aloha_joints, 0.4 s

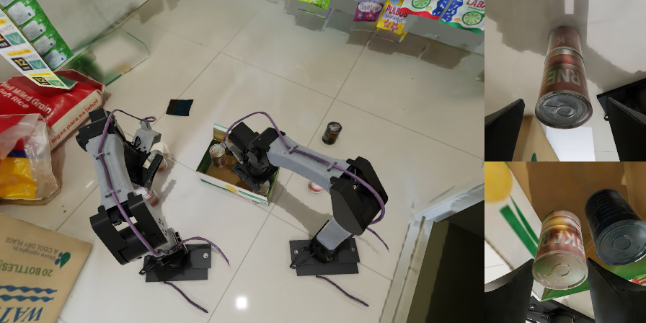R joints 43 91 67 -57 0 -1, 204 -38 91, 14 11 -98, 70 -71 1, 53. L joints 26 79 73 -78 8 52, 198 332 159, 15 -8 -99, -45 -89 0, 83. Camera -158 19 900, 48 0 -88, -3 -100 -2
[0.450, 1.381, 1.269, -1.357, 0.131, 0.913, 0.95, 0.759, 1.580, 1.177, -0.989, 0.006, -0.020, 0.61]

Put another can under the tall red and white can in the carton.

[0.450, 1.381, 1.268, -1.357, 0.131, 0.913, 0.95, 0.739, 1.574, 1.150, -0.982, -0.005, -0.043, 0.45]
